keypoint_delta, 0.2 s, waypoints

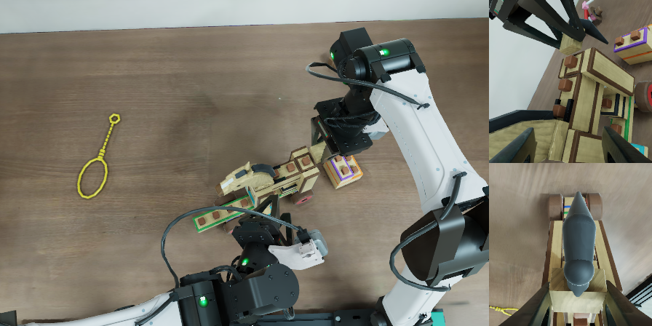R 146 706 292, -26 95 -14, 39 -3 -92, 30. L 60 684 170, 36 35 87, 45 74 -49, 43. Camera 896, 0 94 35, 100 0 0

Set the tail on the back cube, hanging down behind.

R494483488504496480481500535 L500500500500500500500500500
